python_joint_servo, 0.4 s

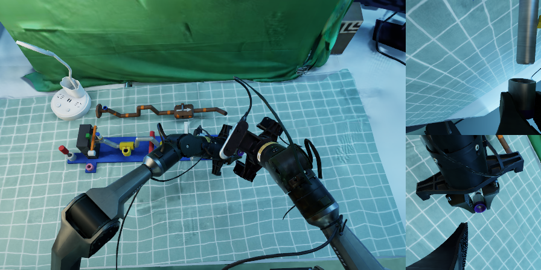R joints 30 77 -75 -11 58 -30, 326 -168 255, 54 9 -84, 74 -52 42, 98. L joints -44 122 -101 -42 35 -77, 362 -154 126, 17 -74 -65, 83 -25 49, 22. Camera 48 -27 902, 43 -3 -90, -3 -100 2
right.servo_j([0.526, 1.344, -1.307, -0.200, 1.018, -0.524])
right.gripper.move(0.098)
left.servo_j([-0.773, 2.131, -1.766, -0.741, 0.616, -1.349])
left.gripper.move(0.022)

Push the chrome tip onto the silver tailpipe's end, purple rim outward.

right.servo_j([0.527, 1.325, -1.301, -0.212, 0.998, -0.519])
right.gripper.move(0.099)
left.servo_j([-0.762, 2.147, -1.767, -0.763, 0.600, -1.328])
left.gripper.move(0.008)
